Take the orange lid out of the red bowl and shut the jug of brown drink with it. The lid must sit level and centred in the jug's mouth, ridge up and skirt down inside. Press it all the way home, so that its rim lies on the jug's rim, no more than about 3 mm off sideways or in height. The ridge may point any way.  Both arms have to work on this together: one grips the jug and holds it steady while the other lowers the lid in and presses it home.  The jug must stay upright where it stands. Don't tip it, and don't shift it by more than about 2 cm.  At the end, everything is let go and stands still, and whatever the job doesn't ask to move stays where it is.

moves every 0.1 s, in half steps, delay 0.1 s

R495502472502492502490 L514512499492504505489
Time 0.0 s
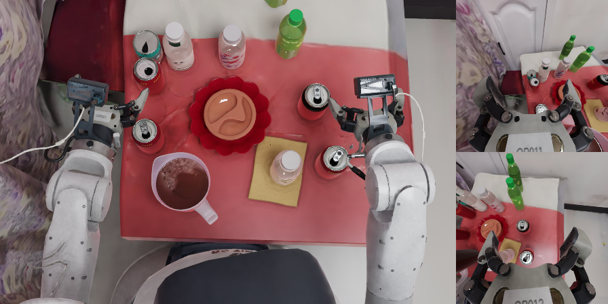C579 R571784336487557581599504513127e577779213 L450776341516527595599502483127e430766204

R490506447507482505490 L530526499487510509489
R489516431507480505478 L540528500485514510475
R488520427504480504483 L538532500483512510481
R484520425504478504490 L538532500483512512488
R493514454502488502500 L526518501491508507500
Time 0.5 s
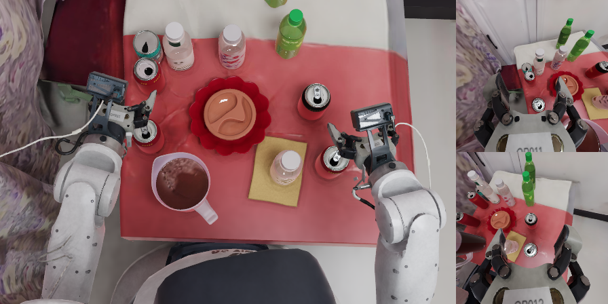C579 R566786322468549581594508532102e580775196 L458784340521542588596507473098e428767209

R489518455502488502484 L524518501491508507482
R474516444507480505484 L530530499485510510482
R472528431505478506490 L538534498483514512488
R485518457502488502500 L524520499489508507500
R482520460502488502484 L522520502489508507482
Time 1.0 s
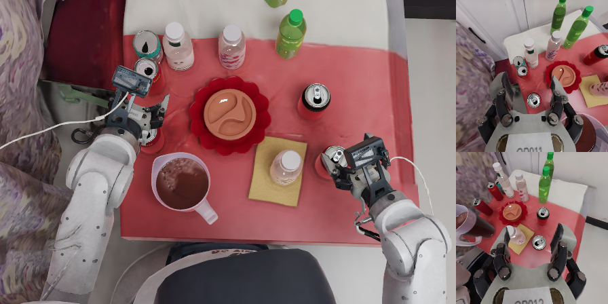C579 R561789311456545578589509545086e581768183 L465789339525552582593510465080e428768214

R467520451507480505485 L530528501485510510482
R463532438505478506491 L538532500483512512489
R482524460500488502500 L524520501491508507500
R478524462500488504484 L526520501491508507481
R463524456507480505484 L532532499485510510481
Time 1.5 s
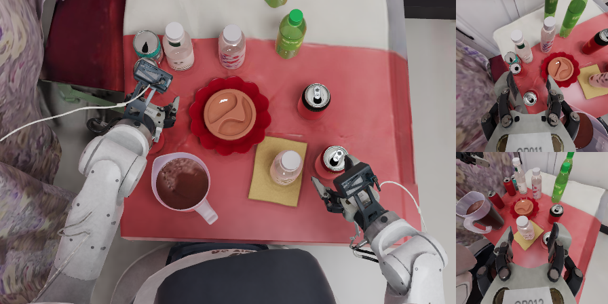C579 R553793300444539573581509558069e583762175 L471795339526563573589513457060e429768222

R454534445505478506490e536470480 L540534500483514510488
R472524465500486504500e543476489 L524520501490508505500
R468528465500484502500 L524520501490508505491
R458526460507480505500 L532532497485510510491
R448534449505478508500e545484503 L538536498481512512494
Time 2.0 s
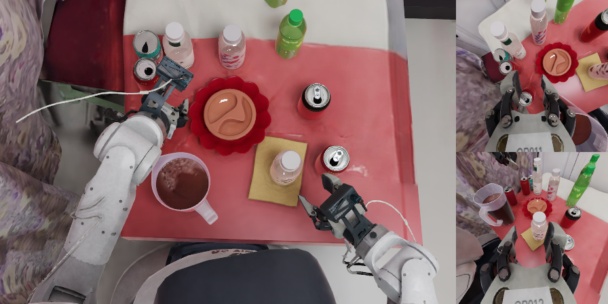C579 R543799290429531564569508572056e589757172 L478803338527575561583513446037e431769230

R469524469500486504500e551482509 L524520501489508507500
R465528470502484502500 L524520501490508505500
R452528467507480505500 L530532499485510508500
R443534460505476508500e537504528 L538538498481512510500
R465520478502486504500e541498526 L524522501489508507500
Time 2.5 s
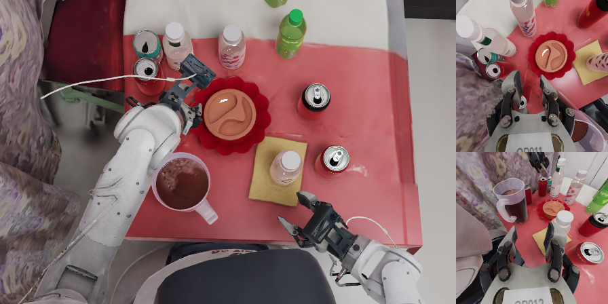C579 R533805282420525554557508582056e596756175 L484810337526583549578512439036e435768238

R464524480504486502500 L522524500491508507500
R447528476507480505500 L526534497485510510500
R439534472507476507500 L534540496481514510500
R462520484504486504500e520514534 L522522502488508505500
R463522490504486504500e518518540 L518524500489508507500
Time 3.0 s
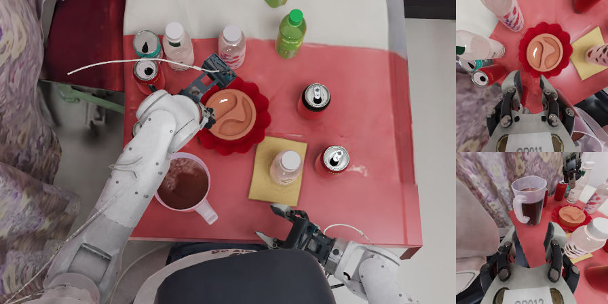C579 R521811276411519542544505590056e600760182 L491817337523590537571510431036e441767247

R446530488506480503500 L524536497485510510500e515484543
R438534489507478505500 L530540497483512510500e519480548
R459520494505486506500 L516526500489508509500
R468516501502490504500 L516526500489508507500
R468516503504488502500e502518542 L516534498487510509500
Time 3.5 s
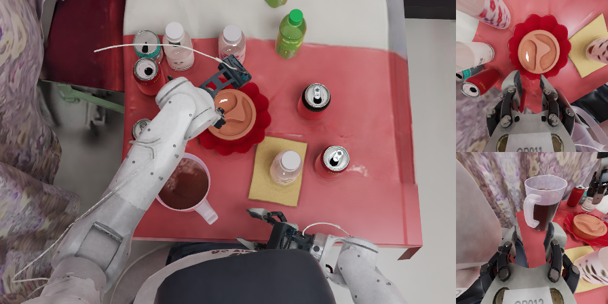C579 R509817273405514529529502596056e600766193 L496825337519595523564506424036e445763256

R470514505504490502500e505516546 L516534498487508509500
R478512504504492502500 L512528499489508507500
R484508502502494502500 L508518499492506505500
R492504503 L504516500494504503500
L504516500494504503500
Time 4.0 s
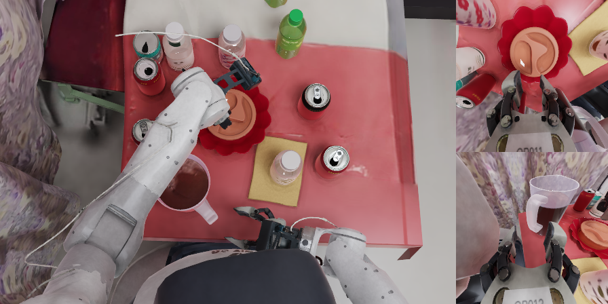C579 R504819274403512523524500597056e600769199 L498831336514598515559503420036e450760262

L504516500494502505500
Re513498511 L506514499494502503500
Re513496513 L504514500494504503500e502486520
L500514500494504505500e502484522
L494508503
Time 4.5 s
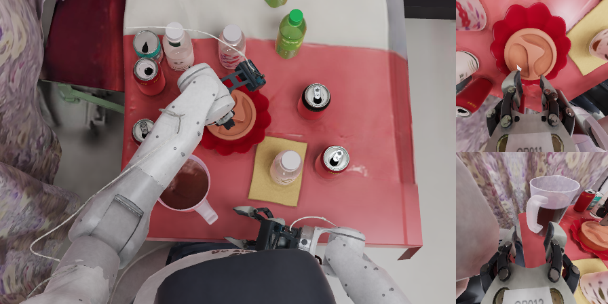C579 R503819274403511523523500597056e601769201 L499834336513599509557500418036e453757266

L498504500
hold
hold
hold
R496502500 L502504500
R490502503500504500500 L502510500
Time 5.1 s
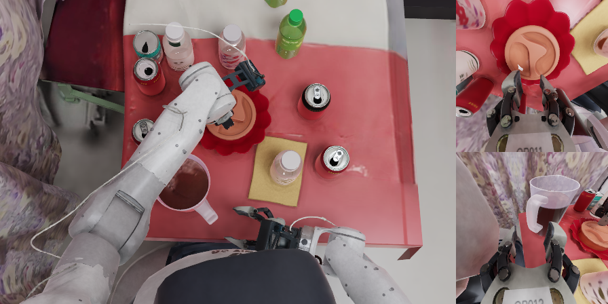C579 R503820274403512523523500597056e601769201 L499835336511599508557501418036e453756267

R488502503 L502510500
R486502500498504500500 L500510500
R486504500498506500500 L500510500
R484502498 L500512500
R484502498500504500500 L502512500
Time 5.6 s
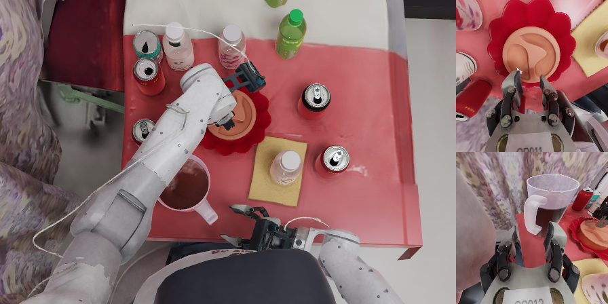C579 R501820276404512527527500596056e599770200 L499838336511599508557500418036e454755268

R488502499 L500510500
R488502499500504502500 L500510500
R486502500 L500510502
R484504498498504500500 L500510502
R484502502498506500500 L500512502
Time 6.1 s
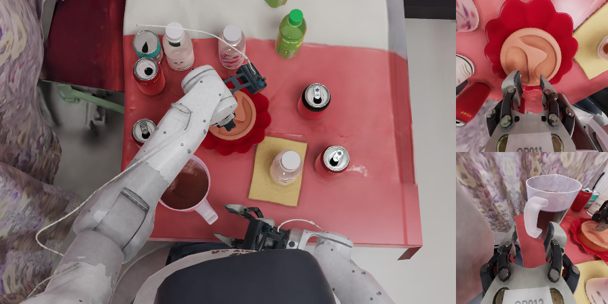C579 R498821276405512530531500595056e596771199 L500840336511599508557500418036e456755268

R488500499 L500510500
R488500499500502500500 L500510500
R486504501500504500500 L500510500
R484502502500506500500 L500512500
R484502500 L500512500
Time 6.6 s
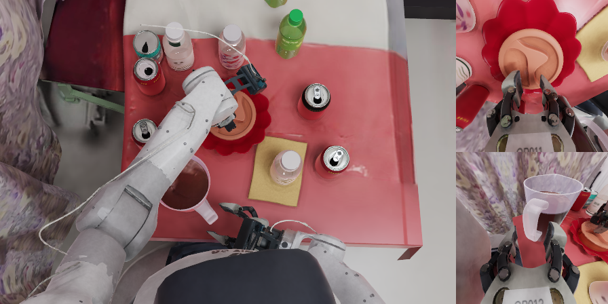C579 R495821277407512534535500594056e593772198 L500843336511599508557500418036e457754269

R488502497 L498508500
R488502501500504502500 L498508500
R488502505 L500512500
R486500501500504500500 L500512500
R492500501 L498508500
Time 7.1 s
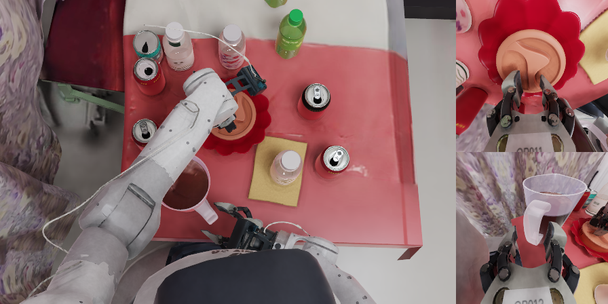C579 R492822278408512538538500593056e591773197 L500846336511599508557500418036e458753270

R496498498 L498506500e495494507
L500506500
R496498498 L490508503
L492508501
L494510499
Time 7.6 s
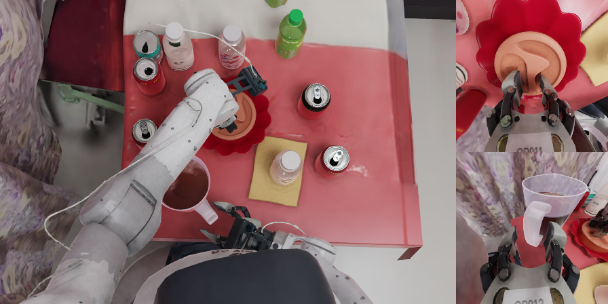C579 R491822278408512538538500592056e590773197 L501847337512599509557500418036e459751271

R500500500 L500500500
L500500500500500500500
hold
hold
R500500500500500500460 L498502500500500500464
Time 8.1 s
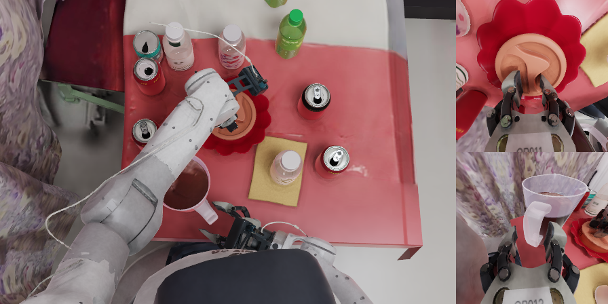C579 R491822278408512538538500592056e590773197 L501847337512599509557501418036e459751272

R500500500500500500460 L498502500500500500464
R500500500500500500460 L496500498500500500477
R500500500500500500474 L496500498500500500483
R500500500500500500474 L498502500500500500483
R500500500500500500474 L498500502500500500483
